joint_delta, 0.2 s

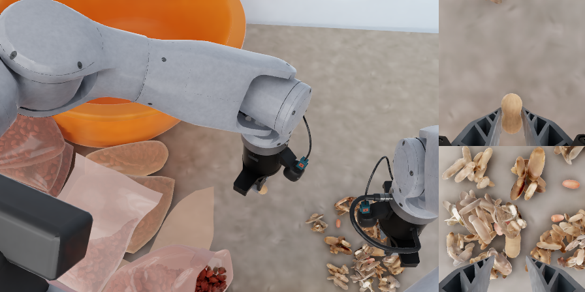R joints 18 -59 -72 -81 36 -4 37, 424 -289 48, 0 0 -100, 91 42 0, 27. L joints 7 -90 26 -59 -33 42 -54, 440 -44 54, 0 0 -100, -98 18 0, 17. Camera 1 -166 856, 51 23 -83, 41 -91 0

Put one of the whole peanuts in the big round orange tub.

R500500500500500500500499 L498503500497500501500495
